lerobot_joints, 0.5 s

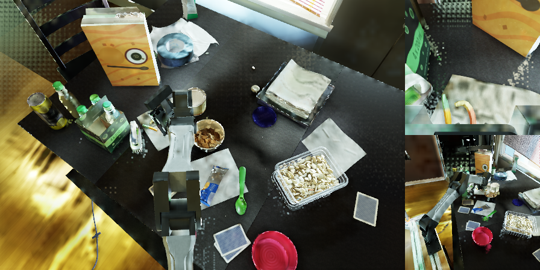R joints 20 157 130 -18 -38 -31, 571 302 15, 32 77 -56, 93 -38 1, 35. Camera 148 1 805, 46 17 -87, 31 -95 -1
{"j1.pos": 20.3, "j2.pos": 157.0, "j3.pos": 129.9, "j4.pos": -17.6, "j5.pos": -37.5, "j6.pos": -31.5, "grip.pos": 47}

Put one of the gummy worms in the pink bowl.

{"j1.pos": 20.3, "j2.pos": 156.9, "j3.pos": 129.8, "j4.pos": -17.5, "j5.pos": -38.0, "j6.pos": -31.9, "grip.pos": 32}
